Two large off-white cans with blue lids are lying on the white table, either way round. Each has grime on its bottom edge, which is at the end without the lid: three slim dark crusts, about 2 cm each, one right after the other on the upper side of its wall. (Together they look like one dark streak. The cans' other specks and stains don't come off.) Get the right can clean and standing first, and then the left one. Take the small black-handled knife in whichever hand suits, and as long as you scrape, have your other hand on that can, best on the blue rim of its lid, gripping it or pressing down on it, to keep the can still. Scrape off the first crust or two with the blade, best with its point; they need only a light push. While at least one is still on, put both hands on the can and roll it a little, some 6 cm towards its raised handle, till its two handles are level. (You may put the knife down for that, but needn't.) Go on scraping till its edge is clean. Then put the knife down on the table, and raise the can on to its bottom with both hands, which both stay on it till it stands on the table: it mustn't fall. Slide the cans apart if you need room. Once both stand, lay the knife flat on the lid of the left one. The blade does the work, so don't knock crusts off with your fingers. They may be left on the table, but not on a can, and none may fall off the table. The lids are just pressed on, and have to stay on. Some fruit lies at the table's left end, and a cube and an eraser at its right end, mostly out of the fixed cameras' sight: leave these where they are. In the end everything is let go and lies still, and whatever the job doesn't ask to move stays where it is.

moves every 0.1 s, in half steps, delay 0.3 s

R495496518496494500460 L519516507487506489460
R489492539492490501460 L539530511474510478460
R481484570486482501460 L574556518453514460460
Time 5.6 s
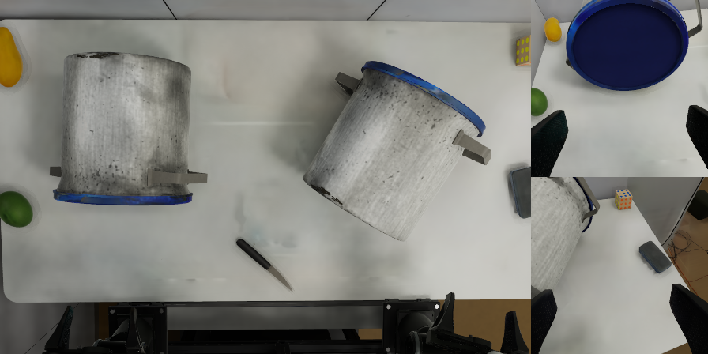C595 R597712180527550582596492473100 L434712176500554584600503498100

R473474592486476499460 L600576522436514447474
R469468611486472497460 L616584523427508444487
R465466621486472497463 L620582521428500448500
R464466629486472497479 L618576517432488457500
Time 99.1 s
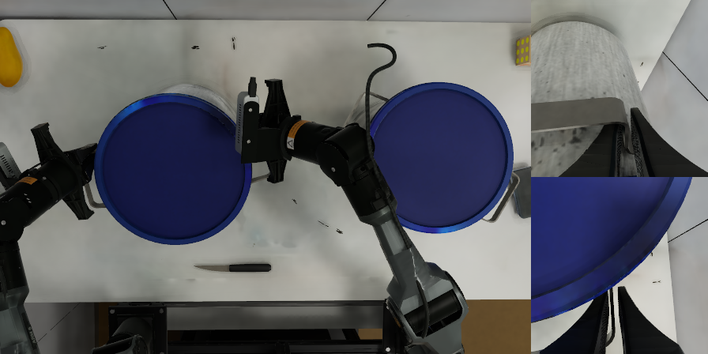C595 R493716256439577518497475597008 L431716245534584543471466589008

R500564506484504495500 L497556508488494501500
R502562500482504495500 L498554504486494501500
R502560496482504495500 L498552500486494499500
R502560496482504495500 L500550496486494499504
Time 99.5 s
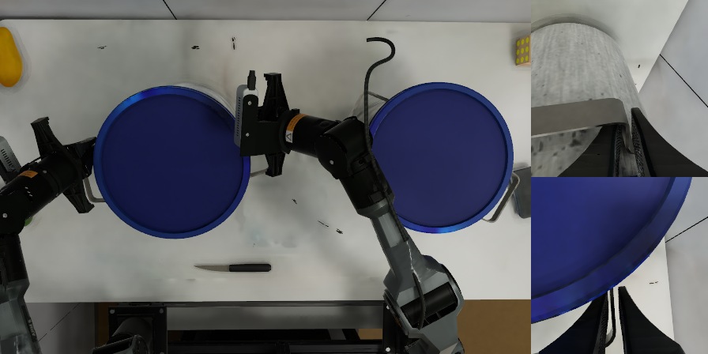C595 R493718259439577519498475597009 L430718247533584544471465589009

R502560494482502495500 L500550494486494499500
R501558492482502495517 L499548492486494499517
R503556490482502495517 L499548492486494499517
R503554482478504496511 L501542486486492495511
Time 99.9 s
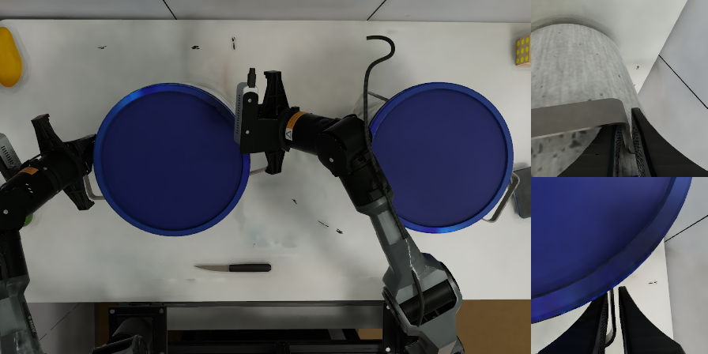C595 R493718259439577519498475597009 L430718248533584544471465589009

R491552463474502496500 L511534483483486489500
R485552457472500496500 L509532483483484487500
R487552459472500496500 L509532485483484487500
R487550459472500496500 L507532483483484487500
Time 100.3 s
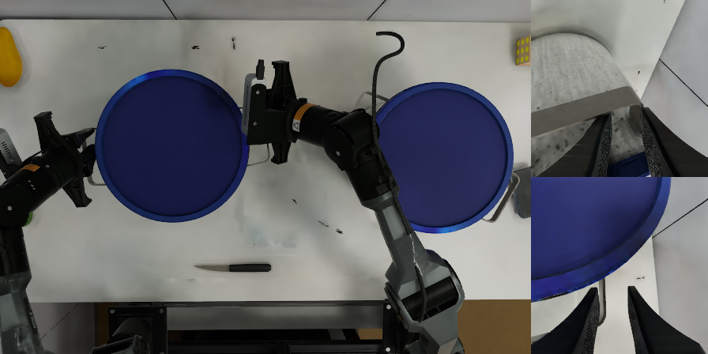C595 R496718264439576524500470595024 L429720249530585544477462589025

R487550459472500496500 L507530485485484489500
R491548463474500496500 L507528485485486489500
R496540472480500496500 L505528486485490491500
R497524482488500497500 L505528486485492493500
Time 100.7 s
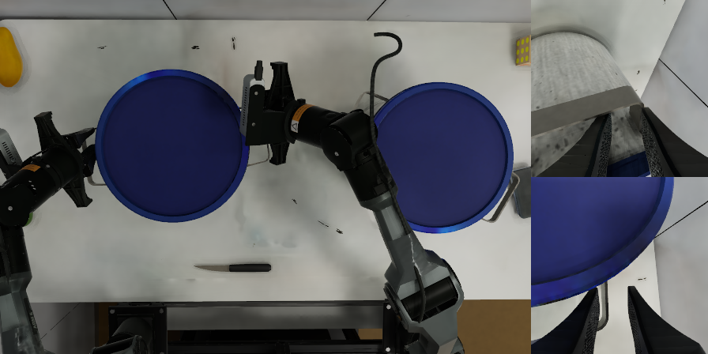C595 R495719263439576522500472596024 L429720249530584544475462589025

R497516486492498499500 L505528488487492493500
R497516486494496498500 L505526488487492493500
R497514488496496498500 L505528486485494493500
R497512488 L505528486485494493500
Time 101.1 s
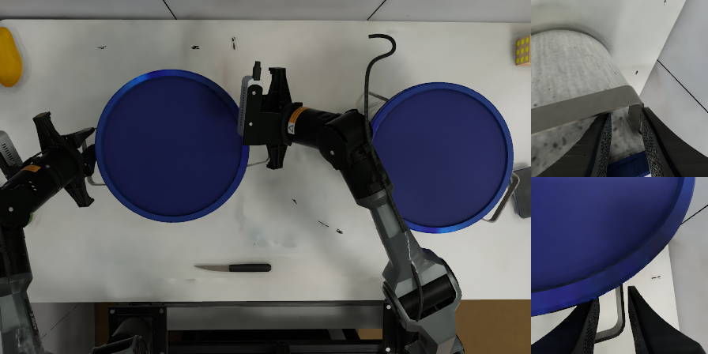C595 R494722261440578518502478598024 L429720249530584545473462589025

R495512488 L505528486485494493500
R497512490 L505526488487494493500
R497512490 L505526488487494493500
R507492491500498498500 L498506480492492495500
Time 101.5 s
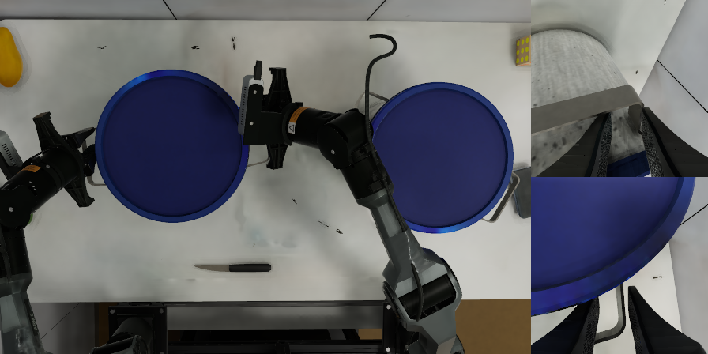C595 R494722261439578518502479598025 L429720249530584545473462589025

R519470492502502500500 L494484474498490496500
R526460494504502502500 L490470471502488498500
R532446497508504501500 L486454475508488499500
R528448504510504503500 L485458487508488499500
R523452508510504503500 L486470495506488500500
R517456513510504503500 L490484497502490498500
R513460515510504503500 L490488499500490498500
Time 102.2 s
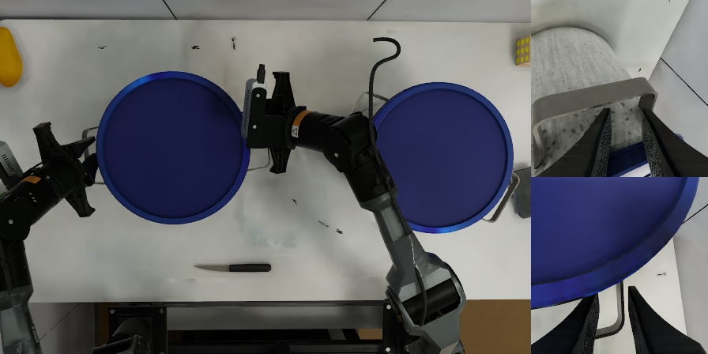C595 R496722259440578516502481598025 L430718245530584546472462588025

R513460515510504503500 L490486499500490498500
R513460517512504503500 L490486499502490498500
R509464515510502503500 L490486499502492498500
R507472513510502503500 L494490500
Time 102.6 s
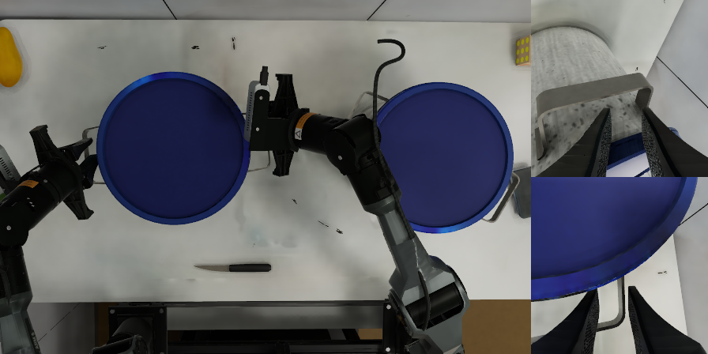C595 R497721258440579516502481598025 L429717245529583547471461588025

R507486511506502502500 L496494502
R505498508 L500496502
R500502506
R500504506
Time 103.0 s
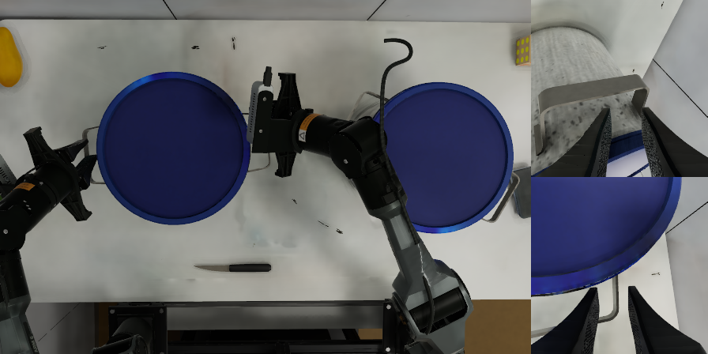C595 R498716258439577519502478598025 L428715245528583548468461586025

R500504506
R500504504
R500504502
R500504502
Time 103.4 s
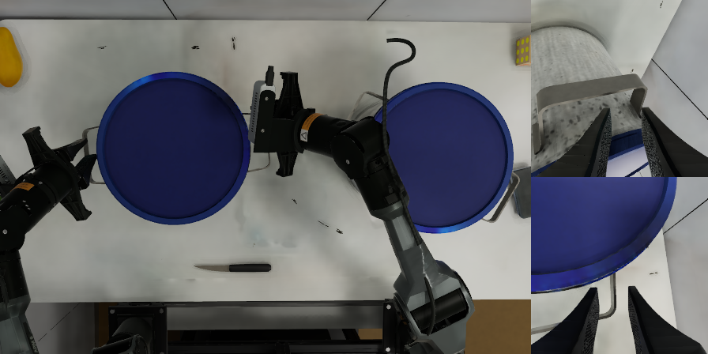C595 R498715259439577519503478597025 L428715245528583548467461586025

R500504500
R500504500
R500504500
hold
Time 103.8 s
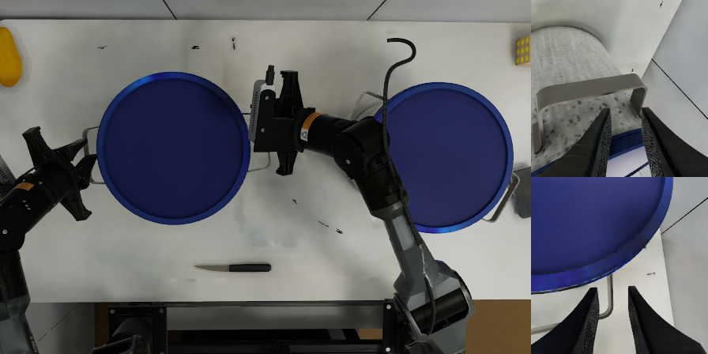C595 R498715259439577520503477597025 L428715245528583548467461586025

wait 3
R513484511504504502500 L490488475505506512515
R528464524508510503500 L480476449510510525515
R547454538512514503500 L477478412514524547508
R558444546514518505500 L479488387517536565500
R553444540514516505500 L495514388516550573500
R545452533512514503500 L512534397514558575500
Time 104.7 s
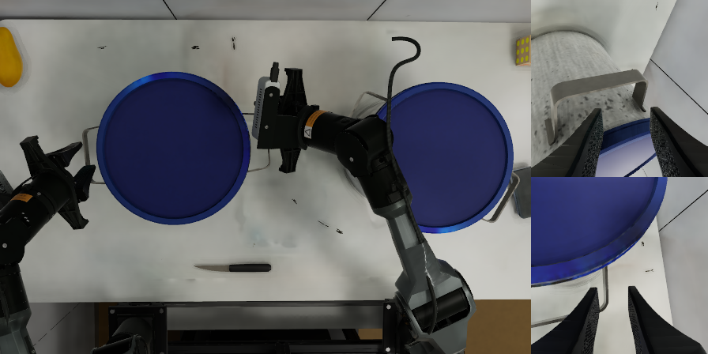C595 R501715261440577522505476597025 L427712240524583550473456585040

R524464518510508503500 L535552415514568571500
R509472507506504504500 L548560426513574567500
R500476502504502504500 L559562439515580563500
R498478498 L568564448515582557500
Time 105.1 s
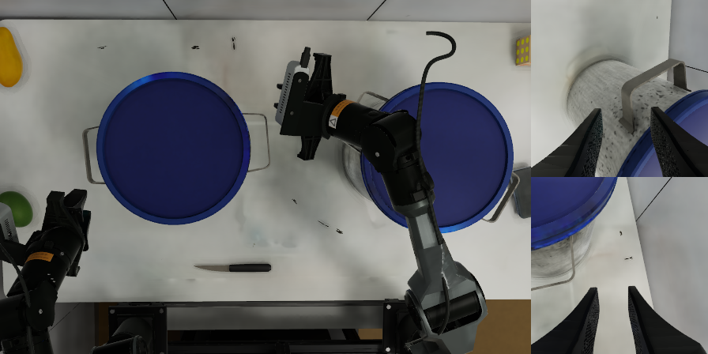C595 R509711267441575530512472595025 L427712223508584553507446584040

R498478498 L575564458518586553500
R498480498 L579564462518586547500
R498482498 L586562465521590542500
R498486498 L590560465521590538500
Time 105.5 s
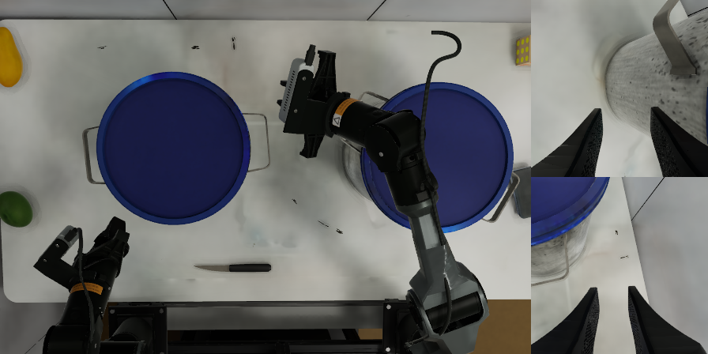C595 R510709269441574532514470594025 L438724209504582557563454563040

R498492498 L592560465523592536500
L593558463523594532500
L595558460522594530500
L597556458520596528500
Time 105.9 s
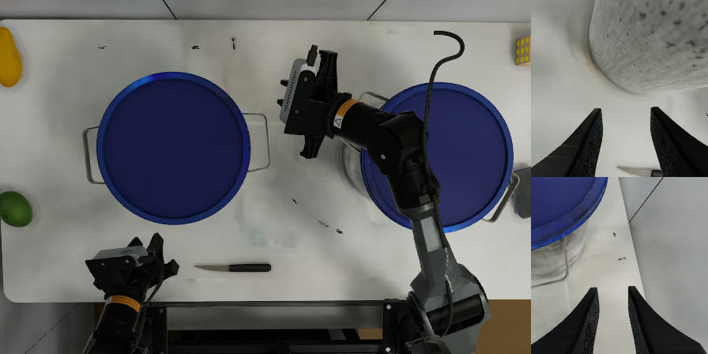C595 R510707269441573533514469594025 L452735201514579559593469520040

L595558454518596527500
L594560450516596527500
L592560447516598525500
L590558443514600523500
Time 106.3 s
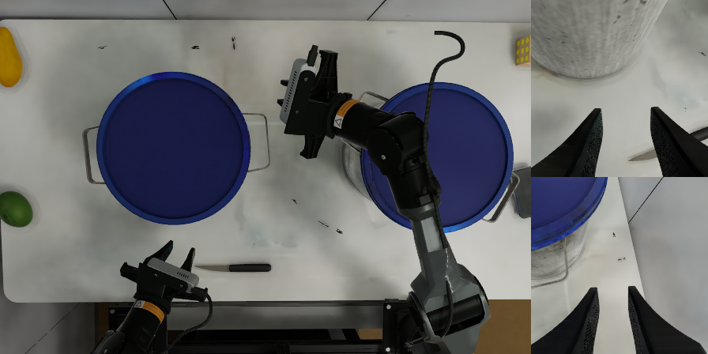C595 R510707269441573533514469594025 L466743195531576557594485468040

L586558441512602519500
L582558439509602517500
L574556442507598513500
L566552449507594509500
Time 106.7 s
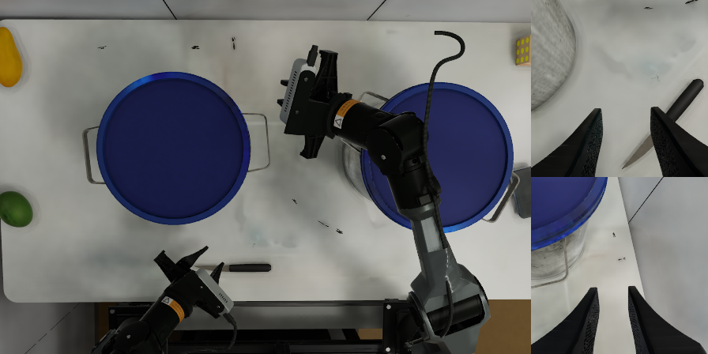C595 R510707269441573533514469594025 L480752188546577543566502425040

L549550462498572506500
L534554469492552507500
L516552477487528507500
L509548483487514509500
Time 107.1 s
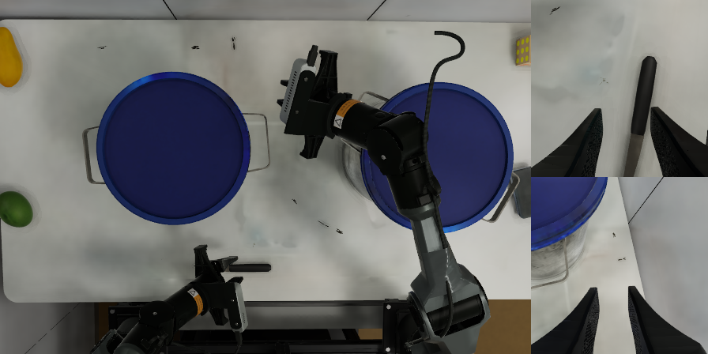C595 R510707269441573533514469594025 L490762181555581519520509402040

L503540488487508507500
L503534490489504507500
L501522490490504503500
L501514490494504500500
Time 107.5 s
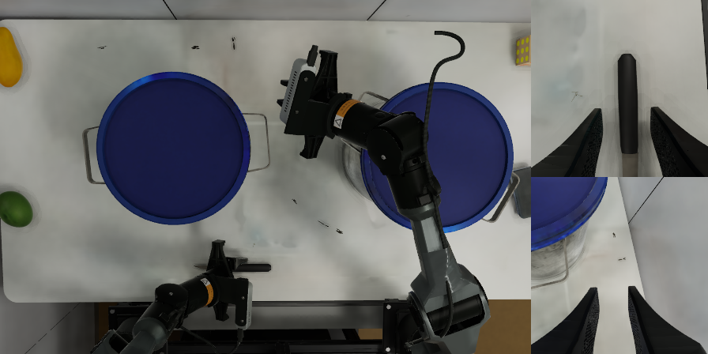C595 R510707269441573533514469594025 L493770178553585506504505400040

L501508490
L501506490
L503504490
L503504490
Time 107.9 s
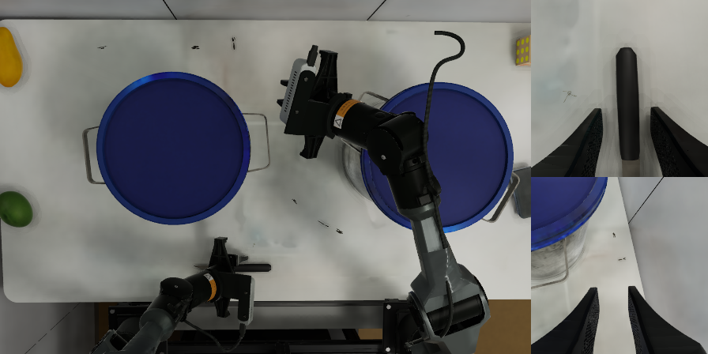C595 R510707269441573533514469594025 L493772178550586503502502400040

L501504492
L500502494
L500502496
hold
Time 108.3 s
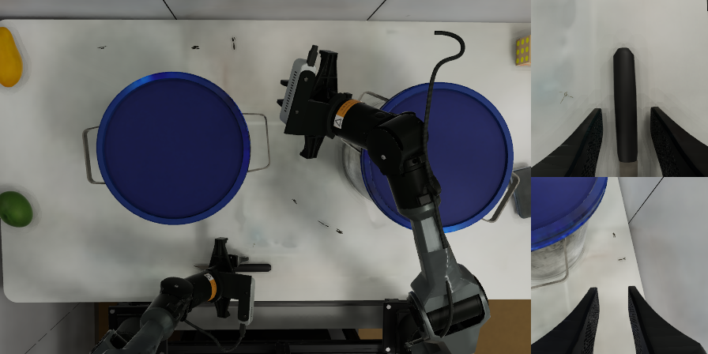C595 R510707269441573533514469594025 L493773178551586502502501400040

hold
hold
hold
L498502498498498500460
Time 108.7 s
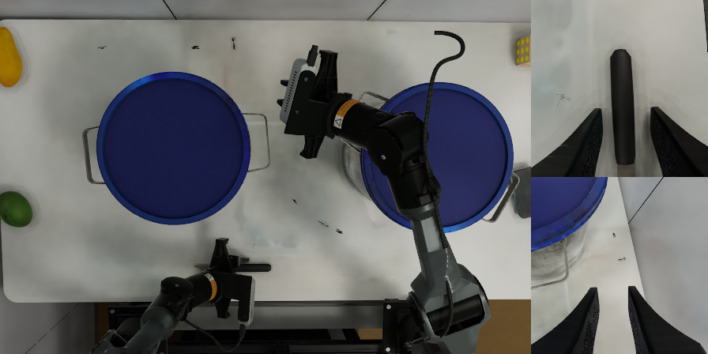C595 R510707269441573533514469594025 L494773177551586501501500400040

L498504498498498500460
L498502498500500500475
L498502498500500502484
L498502498500498502484
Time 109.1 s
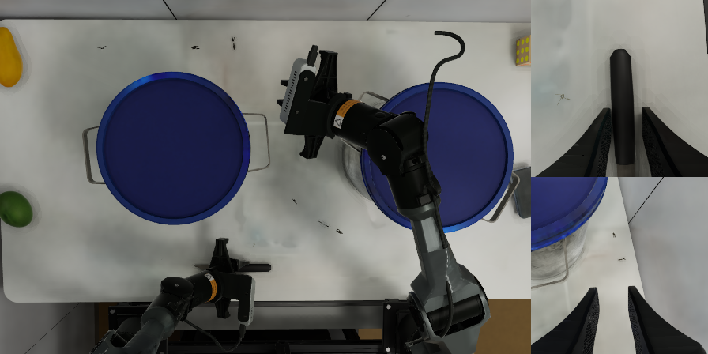C595 R510707269441573533514469594025 L494773177551586501501500400022

L498502500500498502484
L498480500506498496490
L498458500513500489490
L501424514525488486490
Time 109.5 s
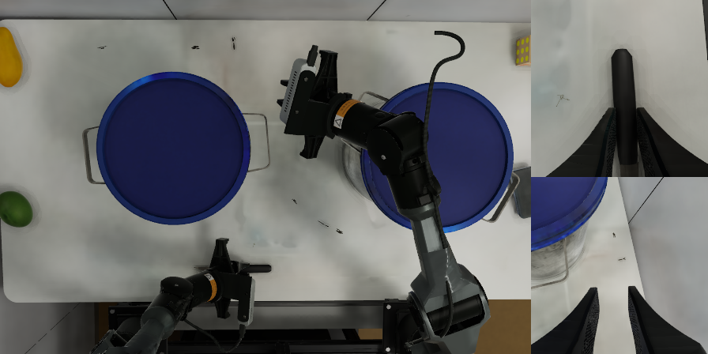C595 R510707269441573533514469594025 L494773177552586501501500400018

L506402530533478485490
L506380548535460483490
L503366558531446482490
L495354567523438480490
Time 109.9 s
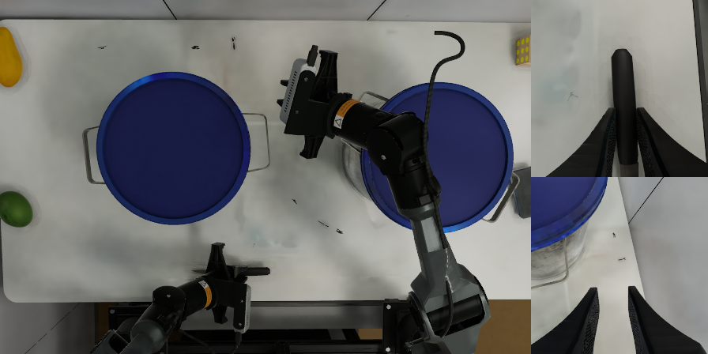C595 R510707269441573533514469594025 L493766178555583509504508400018

L492342573516434477490
L486336575508436475490
L482336574502440476490
L474340574496444480490
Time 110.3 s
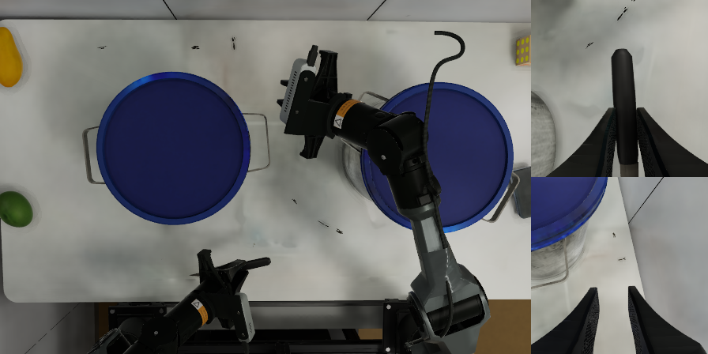C595 R510707269441573533514469594025 L493746187555574538531524408018

L468342577492446481490
L457352590489446485490
L451362596487446487490
L443392615483446491490
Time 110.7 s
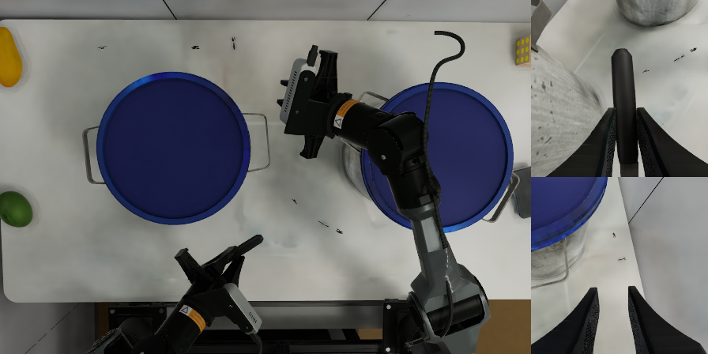C595 R510707269441573533514469594025 L490722199546568557563520425018

L436420627480448496490
L430452636478452498490
L433472638478456498490
L440494625480464496490
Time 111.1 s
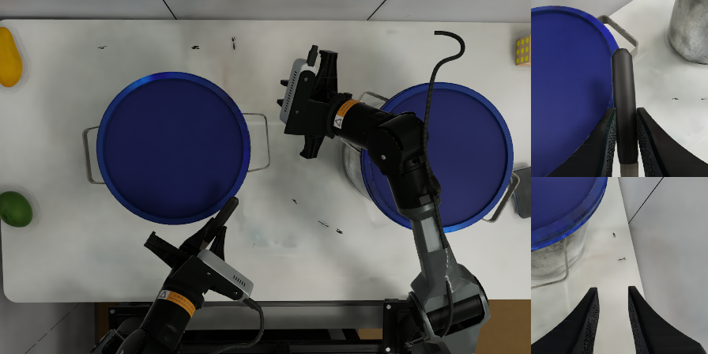C595 R510707269441573533514469594025 L483701217531570564585510448018

L447506611484468495490
L459514586488478495490
L467514569492482497490
L483514541492490499490
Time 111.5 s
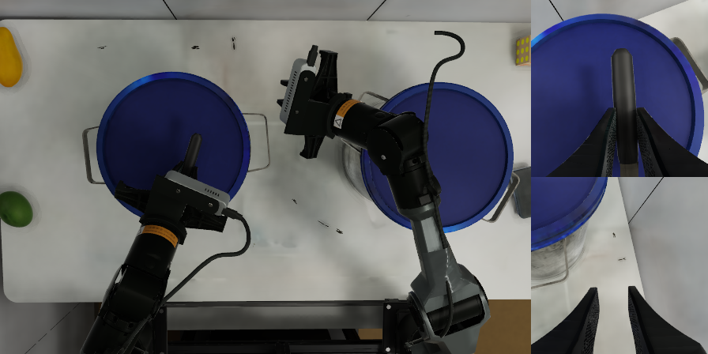C595 R510707269441573533514469594025 L472699239516579560595503470018

L492516521494494500490
L496506506
L498494504
L498488502
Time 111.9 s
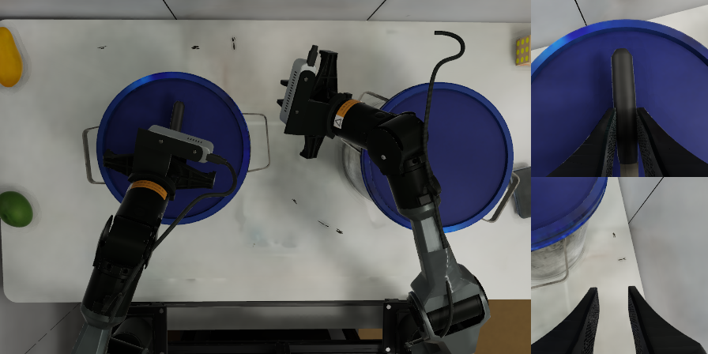C595 R510707269441573533514469594025 L467705250511583554598501479018

L498488502
L498488502
L500488502
L500488502
L500490502
L498492502
L498494500
L500494500
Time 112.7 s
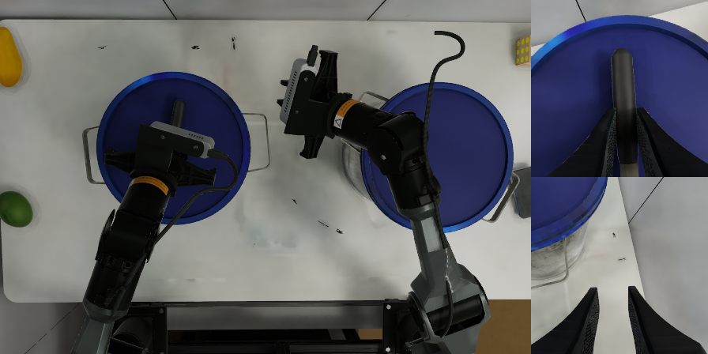C595 R510707269441573533514469594025 L467706250511584553598501479018

L500496500
hold
hold
hold
L498508498498500500490
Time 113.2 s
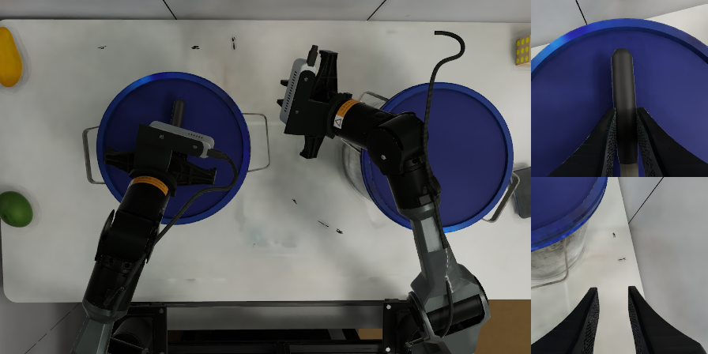C595 R510707269441573533514469594025 L467705250511584554598500480018

L498518498494500500490
L498528498492500503490
L498536498490500503490
L498534498490502503490
L498528498492502503490
L500522498494502502517
L502520498494502502517
L502518498494502502513
L500518498
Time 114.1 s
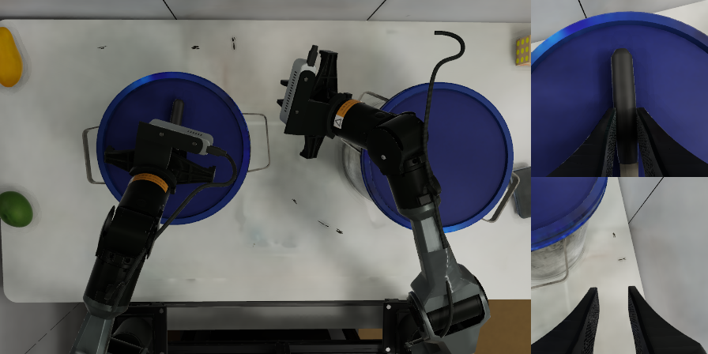C595 R510707269441573533514469594025 L466707250510585552598500481018

L500516496
L502512498
L502508498
L500504498
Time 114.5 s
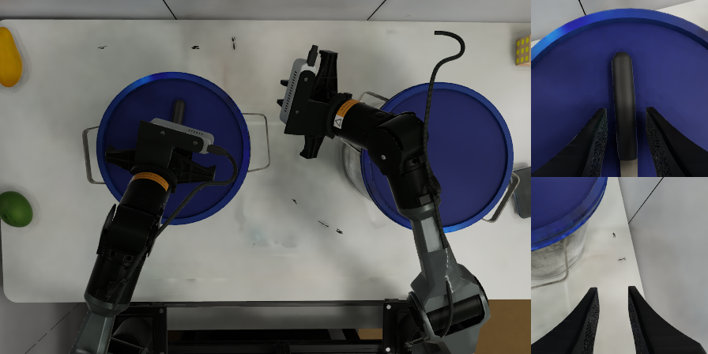C595 R510707269441573533514469594025 L466709250510585551598501480033

L500476498508500497500
L500446500514500495500
L499422490519500492500
L498404480525500490500
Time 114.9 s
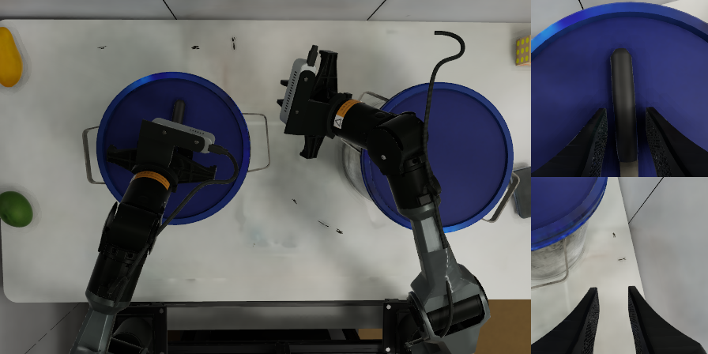C595 R510707269441573533514469594025 L466710250509586550598501480033

L498412476523502492500
L498426478519502492500
L501456486512502495500
L503474492508502497500
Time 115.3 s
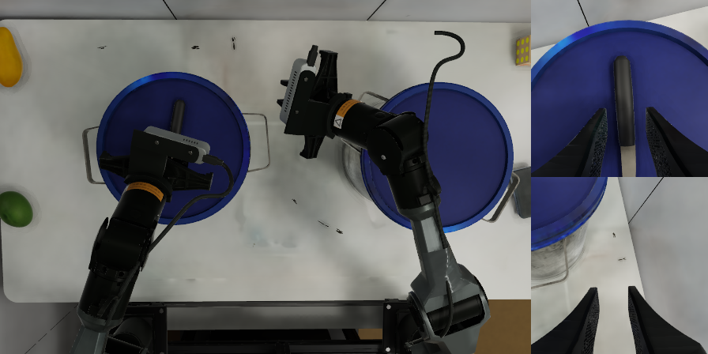C595 R510707269441573533514469594025 L466701249512582556598500480033

L504484494
L504486496
L504484496
L504482496506500498500
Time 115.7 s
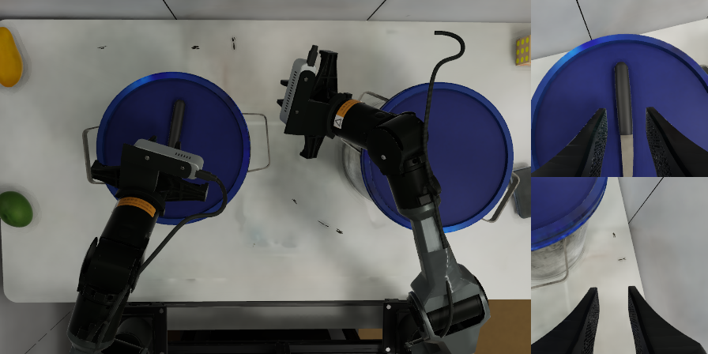C595 R510707269441573533514469594025 L465696247514579560598499480033

L504486498
L502492500
L500496502
hold
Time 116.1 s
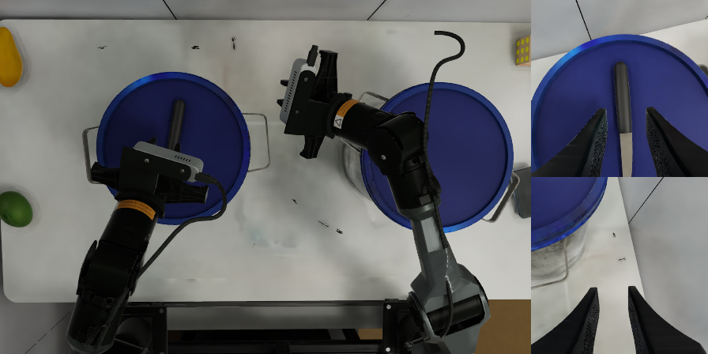C595 R510707269441573533514469594025 L466695246514578561598499479033

hold
hold
hold
hold
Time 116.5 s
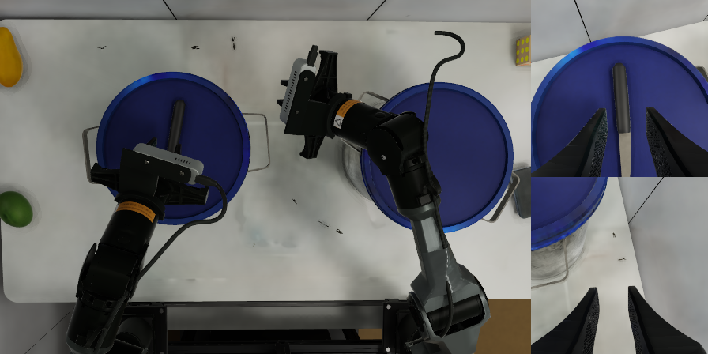C595 R510707269441573533514469594025 L466694246514577562598499479033

hold
hold
hold
hold
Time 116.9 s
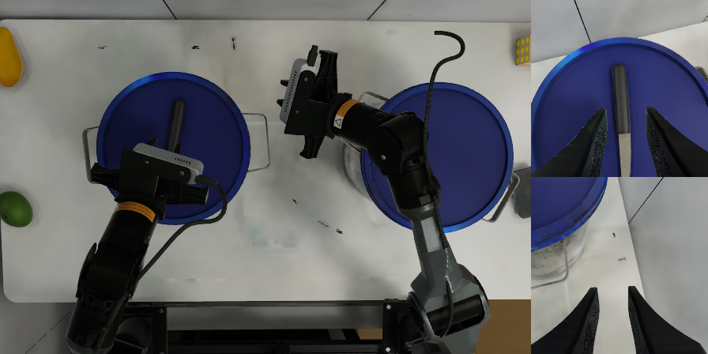C595 R510707269441573533514469594025 L466694246515577562598498479033

hold
hold
hold
hold
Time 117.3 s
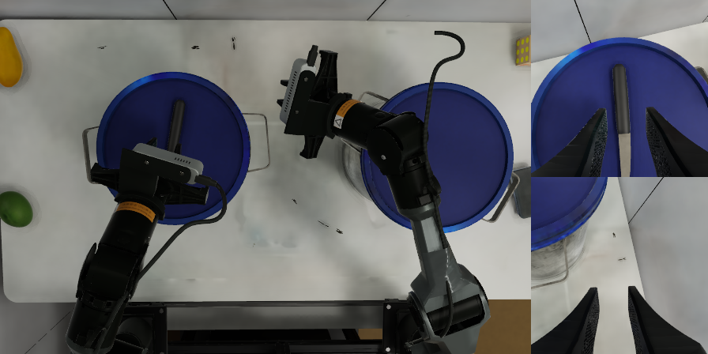C595 R510707269441573533514469594025 L466694246515577562598498479033

hold
hold
hold
hold
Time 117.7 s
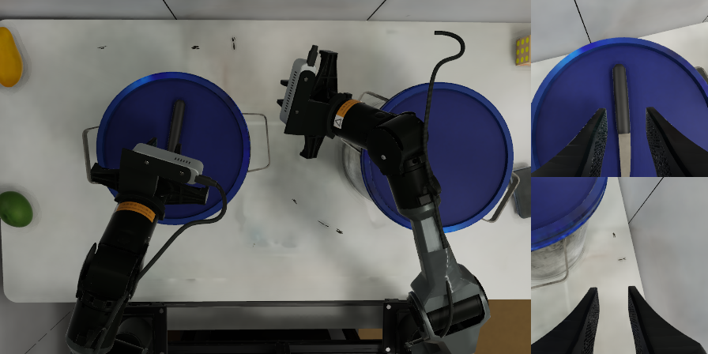C595 R510707269441573533514469594025 L466694246515577562598498479033

done
